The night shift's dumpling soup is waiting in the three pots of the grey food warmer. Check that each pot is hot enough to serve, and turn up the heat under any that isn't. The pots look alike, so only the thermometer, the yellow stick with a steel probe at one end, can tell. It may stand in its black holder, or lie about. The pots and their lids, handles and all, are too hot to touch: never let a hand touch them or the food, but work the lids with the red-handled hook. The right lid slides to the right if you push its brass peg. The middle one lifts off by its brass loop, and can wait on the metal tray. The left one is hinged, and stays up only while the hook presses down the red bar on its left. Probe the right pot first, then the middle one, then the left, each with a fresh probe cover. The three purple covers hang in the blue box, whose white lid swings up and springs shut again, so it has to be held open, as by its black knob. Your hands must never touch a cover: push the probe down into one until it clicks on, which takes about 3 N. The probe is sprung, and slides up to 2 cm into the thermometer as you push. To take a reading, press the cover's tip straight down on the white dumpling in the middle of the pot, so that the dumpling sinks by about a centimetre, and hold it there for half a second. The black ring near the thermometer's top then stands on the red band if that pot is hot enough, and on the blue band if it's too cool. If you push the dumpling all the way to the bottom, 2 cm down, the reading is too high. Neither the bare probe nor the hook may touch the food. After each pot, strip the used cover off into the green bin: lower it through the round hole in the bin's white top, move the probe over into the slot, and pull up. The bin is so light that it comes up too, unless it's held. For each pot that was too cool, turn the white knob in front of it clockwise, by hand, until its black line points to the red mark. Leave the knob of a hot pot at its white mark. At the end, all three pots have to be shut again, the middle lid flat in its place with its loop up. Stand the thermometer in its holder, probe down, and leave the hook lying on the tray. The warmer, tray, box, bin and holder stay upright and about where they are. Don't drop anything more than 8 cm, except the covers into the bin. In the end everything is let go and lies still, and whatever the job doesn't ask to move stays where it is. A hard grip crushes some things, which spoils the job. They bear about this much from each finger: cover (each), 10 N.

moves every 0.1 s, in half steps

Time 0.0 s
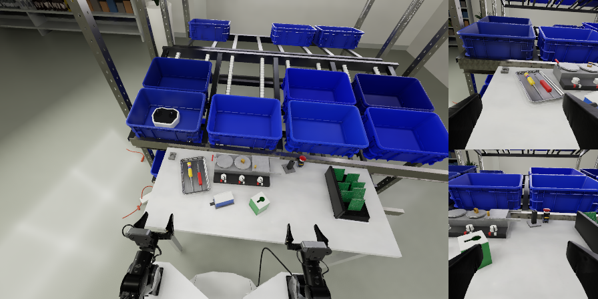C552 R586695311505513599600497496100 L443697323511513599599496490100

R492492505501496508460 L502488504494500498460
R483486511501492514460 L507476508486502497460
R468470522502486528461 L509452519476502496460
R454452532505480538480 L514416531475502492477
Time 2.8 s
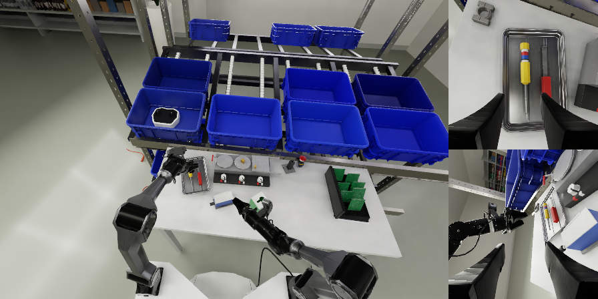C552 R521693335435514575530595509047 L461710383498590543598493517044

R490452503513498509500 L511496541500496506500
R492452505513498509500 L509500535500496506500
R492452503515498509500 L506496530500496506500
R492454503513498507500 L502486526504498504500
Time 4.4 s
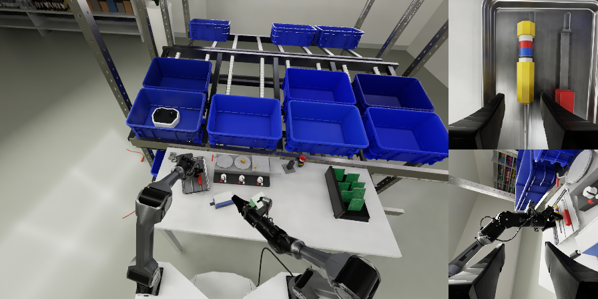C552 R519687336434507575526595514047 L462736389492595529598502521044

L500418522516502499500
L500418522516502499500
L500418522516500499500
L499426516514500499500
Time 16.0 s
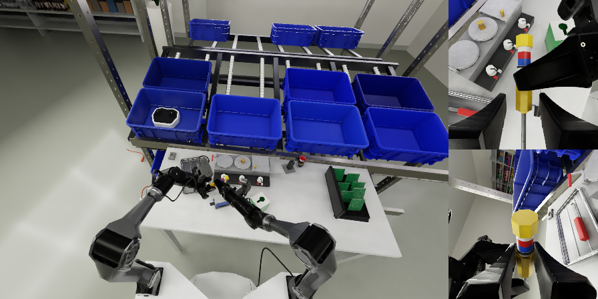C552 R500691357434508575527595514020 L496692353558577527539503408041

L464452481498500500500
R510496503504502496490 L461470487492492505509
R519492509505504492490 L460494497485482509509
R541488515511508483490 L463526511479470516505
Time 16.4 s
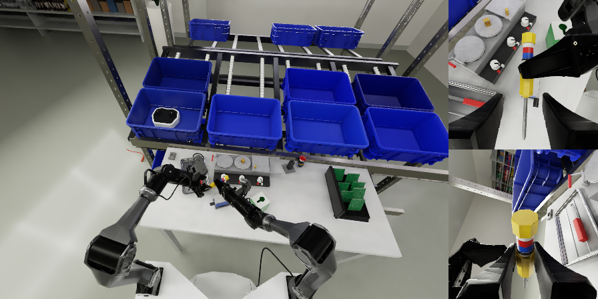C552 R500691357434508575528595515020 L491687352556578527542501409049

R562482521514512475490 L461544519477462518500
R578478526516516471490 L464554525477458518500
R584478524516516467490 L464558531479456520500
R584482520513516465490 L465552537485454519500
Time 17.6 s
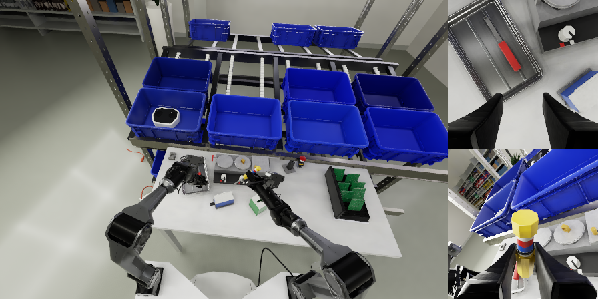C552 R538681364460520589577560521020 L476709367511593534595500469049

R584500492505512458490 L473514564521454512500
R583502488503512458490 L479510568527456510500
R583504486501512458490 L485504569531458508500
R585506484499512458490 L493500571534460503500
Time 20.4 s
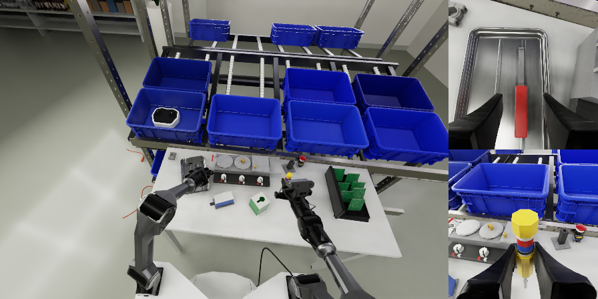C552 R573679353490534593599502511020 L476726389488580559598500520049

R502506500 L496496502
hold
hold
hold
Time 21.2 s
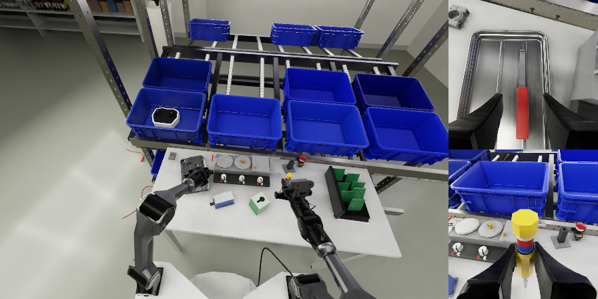C552 R573679353490535593599502511020 L475726389488579560598500520049

L502542502
L502560502
L502566500
L502560500
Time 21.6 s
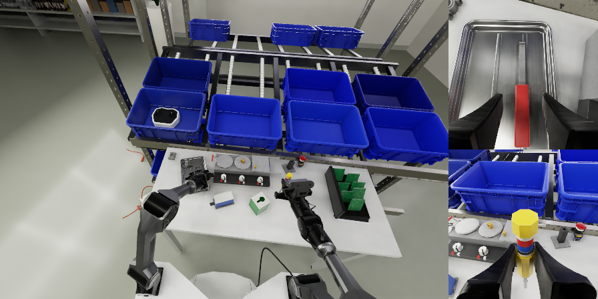C552 R573679353490535593599502511020 L476734390488579560598500520049

L500538500
L500522500
L496510498
L496508498
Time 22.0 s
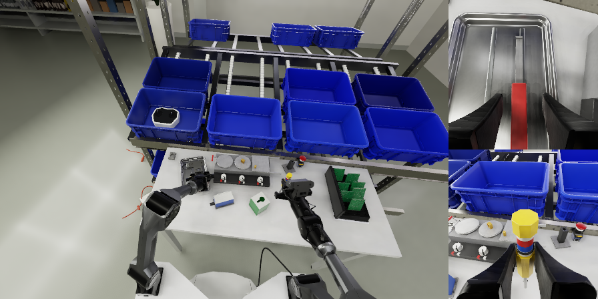C552 R573679353490535593599502511020 L476736390489579561598499519049

L496508498
L496508498
L496508498498498502460
L496504498498498502460
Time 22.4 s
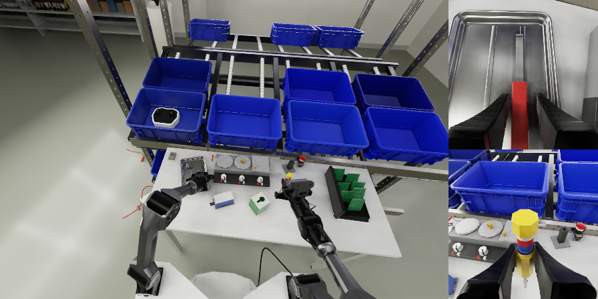C552 R573679353490535593599502511020 L476737390489579560598499519036

L496502498498498502464
L498500500500498502482
L498500500500498500482
L498500500500498500482
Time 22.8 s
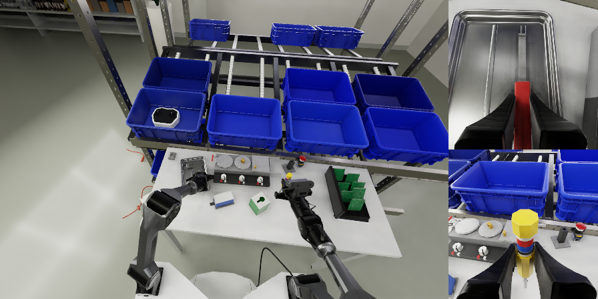C552 R573679353490535593599502511020 L476737390489579560598500519018

L498480500
L498460500
L500418500
L502378504
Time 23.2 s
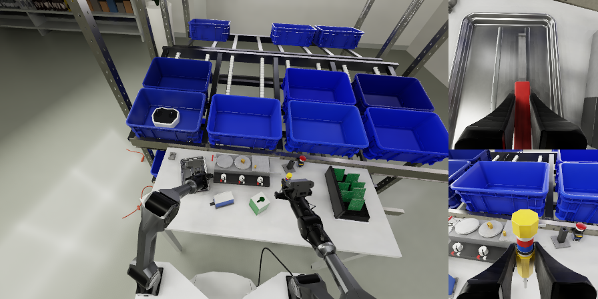C552 R573679353490535593599502511020 L475732389486580558598501521018

L506370504506512498490
L506382502506524498490
L504412500504536498490
L504430502506544498490
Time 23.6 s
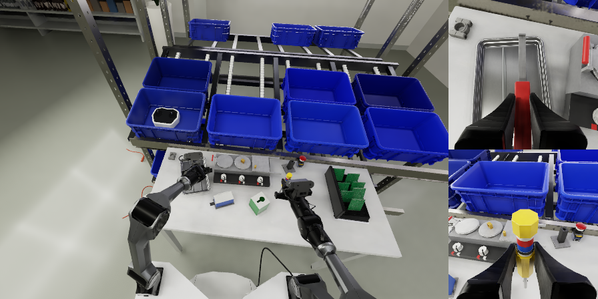C552 R573679353490535593599502511020 L474716388492581558599502511018

L506440506508546497490
L513446509510546495490
L513450513512544493490
L517448515514542493490
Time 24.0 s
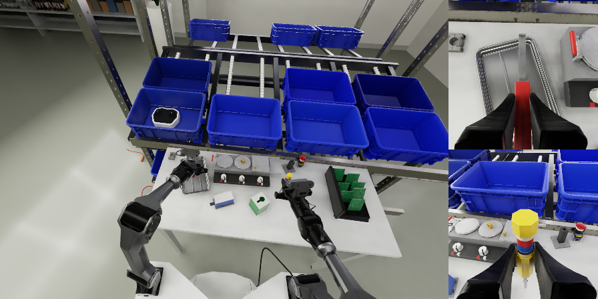C552 R573679353490535593599502511020 L472712387502583556600503492018

L521448518515540491490
L524446520515536491490
L548452519517532491490
L567456517517526491490
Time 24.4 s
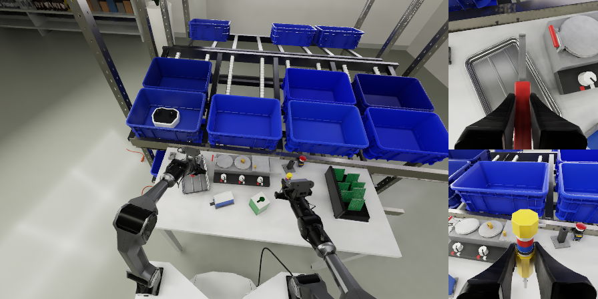C552 R573679353490535593599502511020 L474709385514584552596502471018

L585464514517522489490
L595468511517522489490
L601476508515520489490
L601480508515520489490
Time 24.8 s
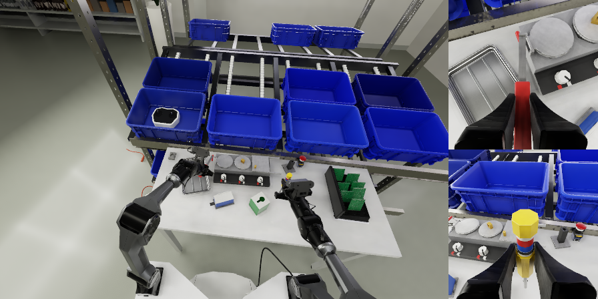C552 R573679353490535593599502511020 L486708383522583551591502458018

L601480508513518487490
L599478509513518487490
L601476508513518487490
L603476506513518487490
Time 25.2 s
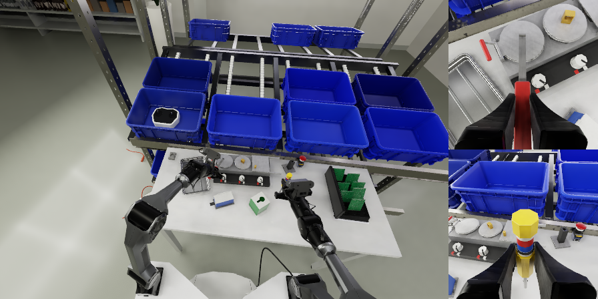C552 R573679353490535593599502511020 L499709381527584548586501449018

L605474506515518487490
L605474504513518487490
L605472504513516487490
L603470504513516485490
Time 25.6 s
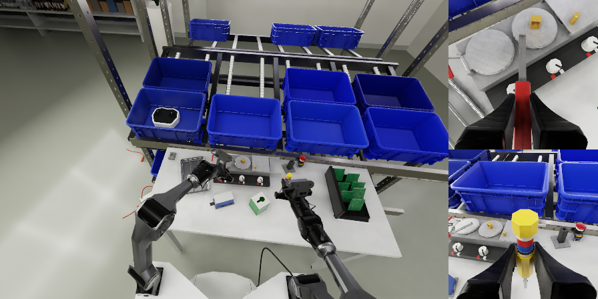C552 R573679353490535593599502511020 L512710379532584544580501440018

L603470506515516485490
L597470507515514485490
L577468510513510485490
L563474515513508485490
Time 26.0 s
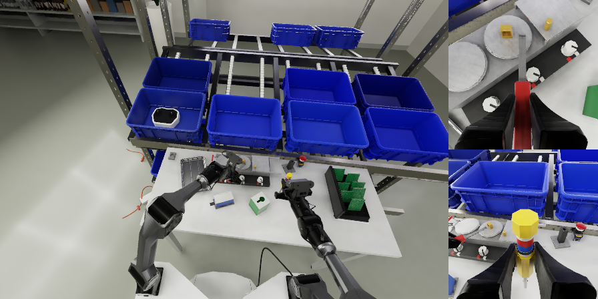C552 R573679353490535593599502511020 L523712377535584542576501435018

L556480522513504485490
L554482524513504485490
L552480522513504483490
L546472521513502483490
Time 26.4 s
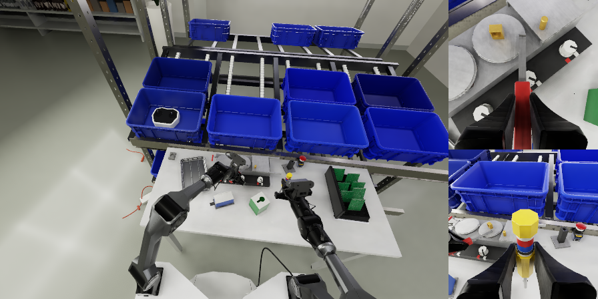C552 R573679353490535593599502511020 L526716378535584540574501433018

L542466521515502483490
L542464521515500481490
L542466521515500481490
L542466523515500481490
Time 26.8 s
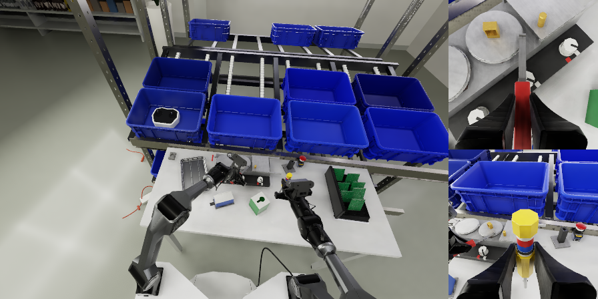C552 R573679353490535593599502511020 L528719378535585539574501432018

L544464525515500481490
L540458525517500481490
L538454523517500481490
L534454520515500481490
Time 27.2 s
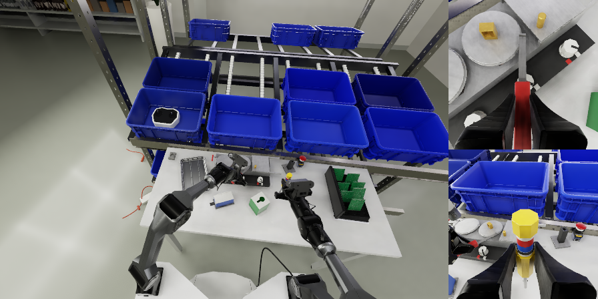C552 R573679353490535593599502511020 L529720379535585539573501432018

L534454520515500481490
L532454520515500481490
L532454520515500481490
L529456518515500483490
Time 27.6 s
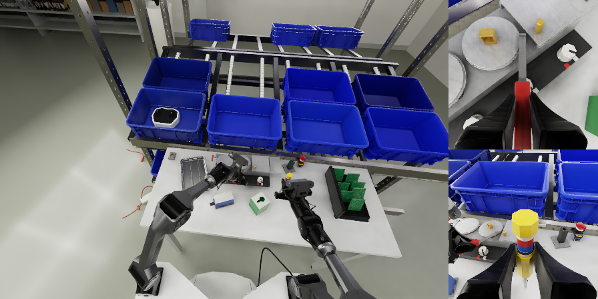C552 R573679353490535593599502511020 L531718380537583541573500432018

L523462514513500487490
L515470511509500489490
L509478507506498494490
L502486506
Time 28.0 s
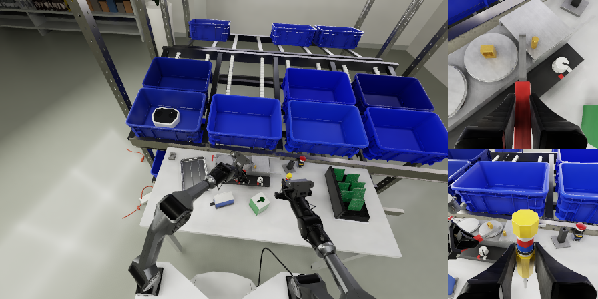C552 R573679353490535593599502511020 L533715381541580544573500432018

L500494502
hold
hold
hold
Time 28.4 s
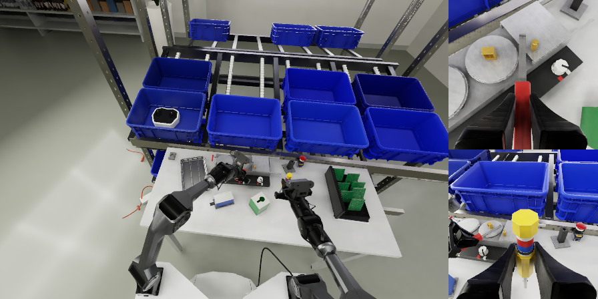C552 R573679353490535593599502511020 L533714382542579545574499432018

hold
hold
L500510502
L500518502
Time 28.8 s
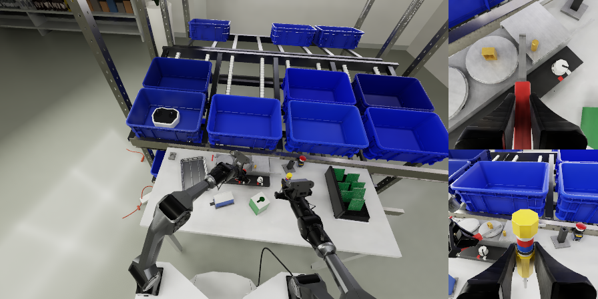C552 R573679353490535593599502511020 L534714382542579545574500432018

L502532502498502502490
L504548502
L510550499496504504490
L516544499496504504490
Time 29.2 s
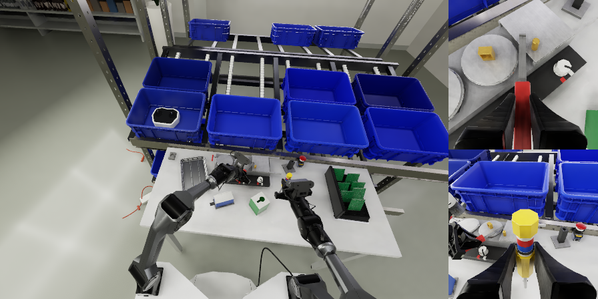C552 R573679353490535593599502511020 L534717383542579545574500432018

L544528497496508504490
L570510497498512502490
L556506494498510502490
L549508490498510502490
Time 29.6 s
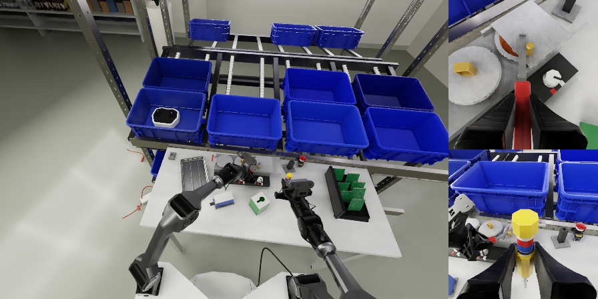C552 R573679353490535593599502511020 L543719383544578544571500429018

L549508488498510504490
L553508486496512504490
L553506478496512504490
L534506475496510504490
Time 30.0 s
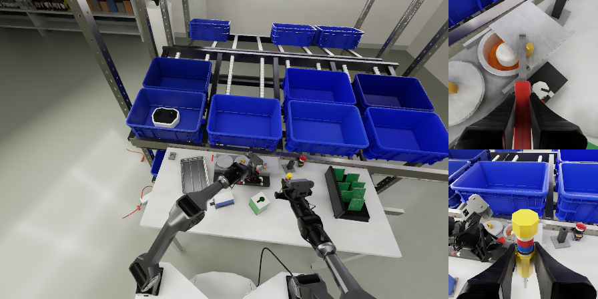C552 R573679353490535593599502511020 L551719384546578542568500427018

L520504474496508504490
L500488472496506504490
L486472471496504504490
L475456464496504504490
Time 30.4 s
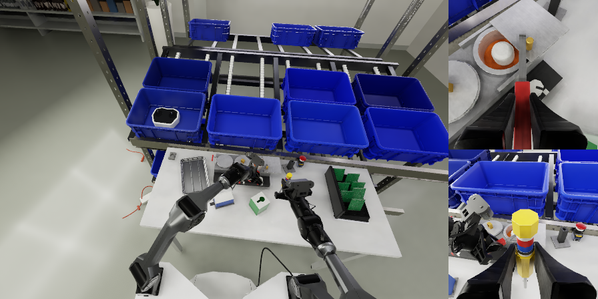C552 R573679353490535593599502511020 L551717381545579541567500426018

L469444460
L459456457496502504490
L447476456494502504490
L436498455492500507490
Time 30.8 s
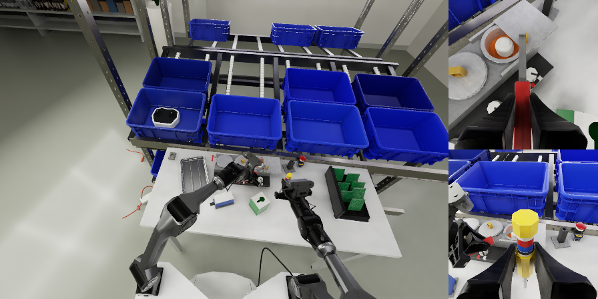C552 R573679353490535593599502511020 L544709374544580540566500425018

L433508457492500507490
R468500502500490500490 L427512457492498507490
R438502505502482500490 L424512456492498507490
R424502506502476500490 L431514459494498506490
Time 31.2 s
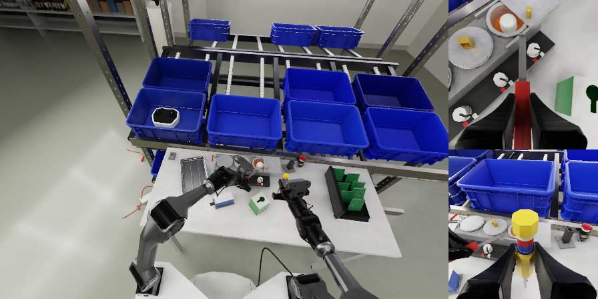C552 R569681353485536592599501516020 L533709367542583538567501425018

R414498506504474500490 L431516459492498507490
R410490507504474502490 L426520455492498507490
R416486508506476502490 L431522459490498507490
R412484509506476502490 L429524457491498509490
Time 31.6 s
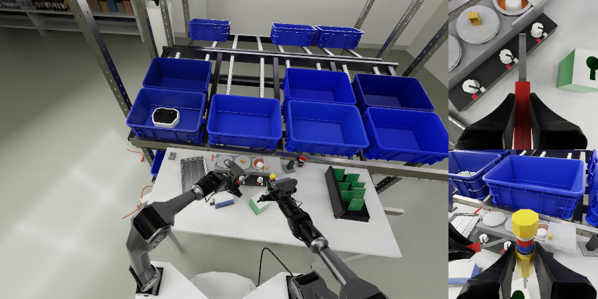C552 R555682353472537589595500530020 L522708360540584537567501426018

R410484509506476504490 L426526455489498509490
R416484508506478504490 L430530455489498509490
R416484506506478504490 L431532457489498509490
R416482506506478504490 L430534455489498509490
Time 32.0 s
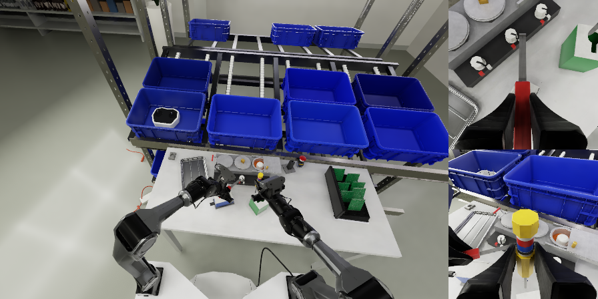C552 R543682354462537585591501541020 L511707353537585536568501426018

R414480504508478503490 L428536453487498511490
R412478505508478505490 L428538453487498511490
R412478505508480505490 L428540451485498511490
R412478505508480505490 L426542449483498511490
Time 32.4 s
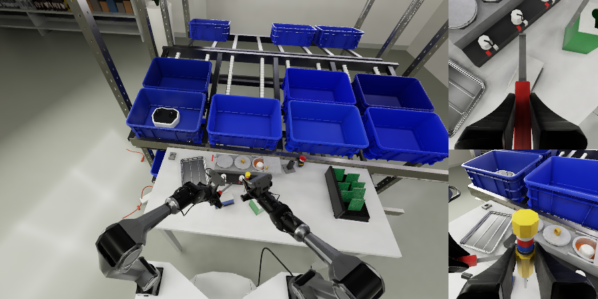C552 R530683355452537580586501551020 L501706347536586536568502427018

R412482505506482504490 L426542447481498513490
R414484504506482504490 L424544446481498513490
R430484503506486504490 L423548442479498514490
R446480502506490506490 L423550442479498514490
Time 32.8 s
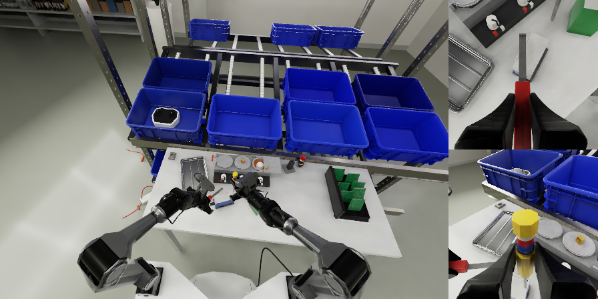C552 R518685356446538575581500559020 L489706340533587536569503428018

R468474500506494506490 L423550440477498514490
R482470499506496506490 L423550440477498516490
R490468499507498508490 L429556441475498514490
R492470497507498508490 L434564443475498514490
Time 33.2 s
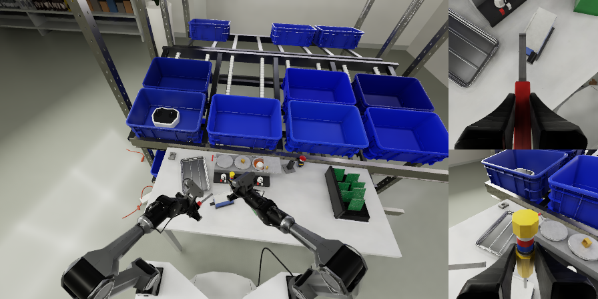C552 R515685357444538574580501560020 L478707334530589535570504429018

R492472497506498506490 L446584450475500512490
R492472497506498506490 L457600457477500510490
R494472498506500506490 L476612468479500508490
R496476498506500504490 L490614479480500505490
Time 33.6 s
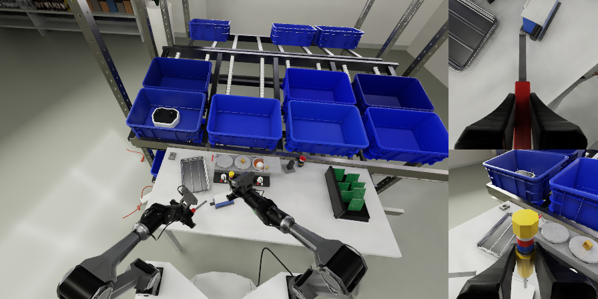C552 R514684357444536574580500560020 L473716329528590533570505428018

R500482498 L497592484480498505490
R502488498 L497572482478498506490
R502492500 L495554480478498506490
L494550476478498506490
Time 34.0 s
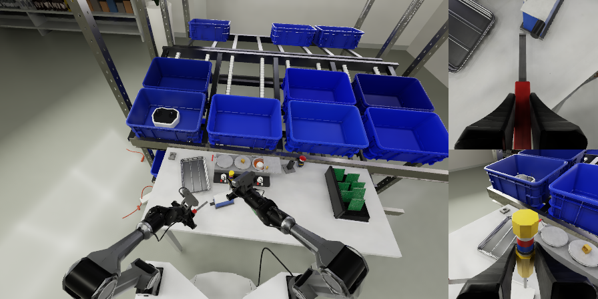C552 R514682356443534575580500560020 L473720330529589534570505428018

L492550475479498508490
L492550475477498508490
L492542479480498505490
L495530482484500503490
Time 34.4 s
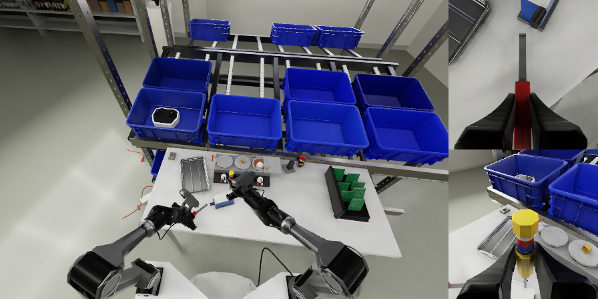C552 R514682356443534575580500560020 L473724329527592529570502429018

L499518486490500503490
L503510492494502502490
L520504501
L535500507
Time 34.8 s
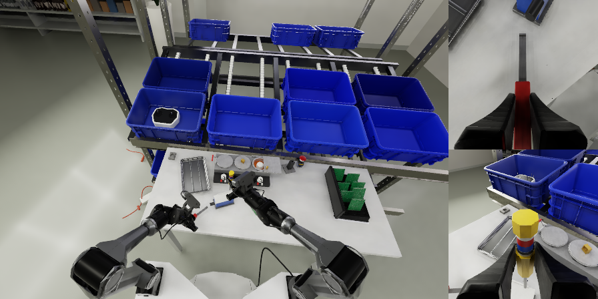C552 R514682356443534575580500560020 L473726327527593526570499429018

L545494515
L548488519
L533474516504500500490
L519460511
